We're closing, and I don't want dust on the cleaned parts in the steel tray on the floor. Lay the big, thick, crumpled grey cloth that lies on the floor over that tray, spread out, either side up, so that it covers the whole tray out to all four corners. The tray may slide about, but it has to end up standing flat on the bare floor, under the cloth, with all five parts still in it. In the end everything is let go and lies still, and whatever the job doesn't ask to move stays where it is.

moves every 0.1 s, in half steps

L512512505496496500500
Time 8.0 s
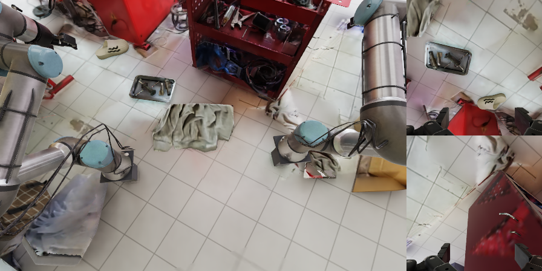C565 R662645444495587549401501488088 L361642412497586551400501491087

L521524510492490499500
L547552520484480501500
L568576529476470500500
L595604540468458500500
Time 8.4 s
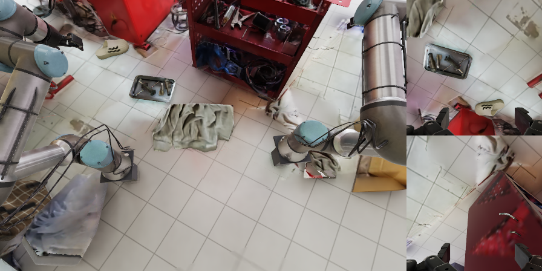C565 R662645444495587549401501488088 L365647414493589545401501484087

L617626549460448501500
L632644554456442501493
L640652557452438502493
L646656559452434502491
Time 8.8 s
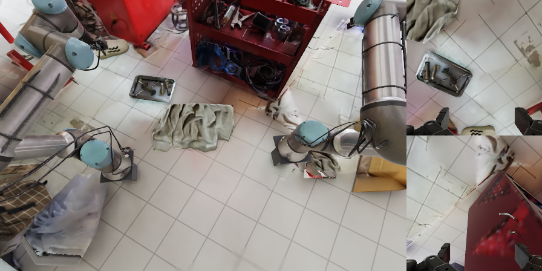C565 R662645444495587549401501488088 L380663421486595526408496462084

L648658560450434502490
L650660560450432502495
L652660560450432500500
L652660560450432500500
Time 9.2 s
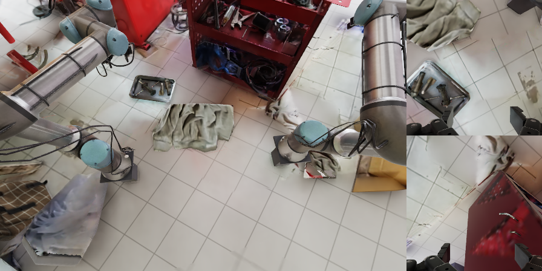C565 R662645444495587549401501488088 L398682428481598501421486440077

L654662560450434500500
L654662560450434500500
L654662562448434500500
L654662562448434500494
